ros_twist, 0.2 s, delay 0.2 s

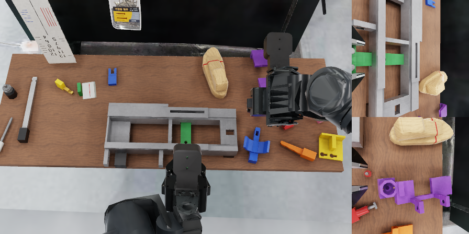R 543 -198 155, 36 1 -93, 4 -100 0, 26. L 398 -34 141, 76 2 -66, 3 -100 0, 40. Camera 144 -27 936, 42 2 -91, 5 -100 0

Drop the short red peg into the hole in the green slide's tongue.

right_twist: {linear: {x: 0.012, y: 0.006, z: -0.047}, angular: {x: 0.00, y: 0.00, z: 0.00}}
right_gripper: {position: 0.026}
left_twist: {linear: {x: 0.000, y: 0.000, z: 0.000}, angular: {x: 0.00, y: 0.00, z: 0.00}}
left_gripper: {position: 0.000}
